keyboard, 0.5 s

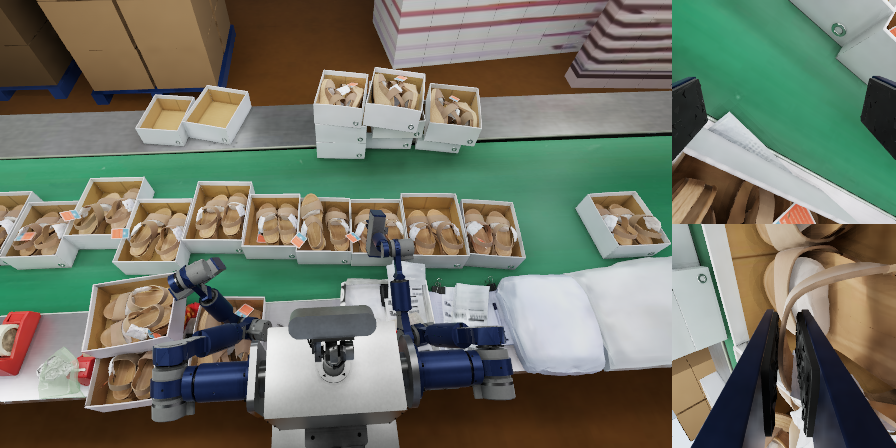R 138 1177 795, -7 65 76, -8 75 -65, 8. L -419 1121 543, -4 87 49, 80 -26 54, 86. Camera 1300, 0 83 56, 100 -1 0

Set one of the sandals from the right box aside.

R> a1 r16 w1 x8
